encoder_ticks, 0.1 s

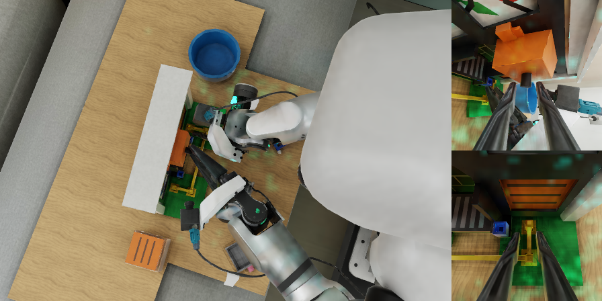R joints -26 -3 36 23 17 -28 27, 319 -53 42, 75 8 -66, 11 -99 1, 17. L joints -14 7 -34 3 -83 9 -2, 299 10 122, 85 -49 -21, 4 -33 94, 22. Camera 202 130 955, 6 -17 -98, -94 -34 0
1756,2012,2453,2305,2245,1729,2360,17,1886,2133,1664,2079,1107,2151,2020,22

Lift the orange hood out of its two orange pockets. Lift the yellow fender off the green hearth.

1751,2017,2449,2325,2252,1736,2344,17,1873,2141,1651,2089,1094,2149,2011,22
